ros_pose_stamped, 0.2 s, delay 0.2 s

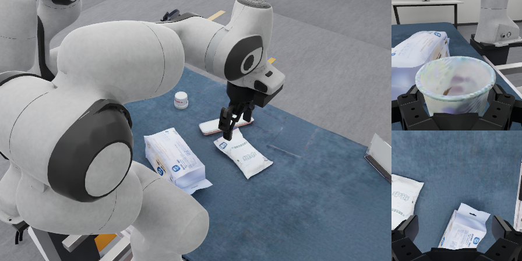R 325 -242 304, -4 0 -100, -100 -2 4, 85. L 259 185 114, -22 -94 -27, -97 23 0, 69. Camera -296 -593 963, 57 45 -69, 62 -79 0
right_pose: {position: {x: 0.3248, y: -0.2418, z: 0.3042}, orientation: {x: 0.712, y: -0.702, z: -0.014, w: 0.012}}
right_gripper: {position: 0.0850}
left_pose: {position: {x: 0.2595, y: 0.1846, z: 0.1136}, orientation: {x: 0.495, y: -0.623, z: 0.376, w: 0.474}}
left_gripper: {position: 0.0688}

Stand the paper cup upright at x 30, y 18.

left_pose: {position: {x: 0.3234, y: 0.2663, z: 0.1055}, orientation: {x: 0.546, y: -0.576, z: 0.418, w: 0.442}}
left_gripper: {position: 0.0690}
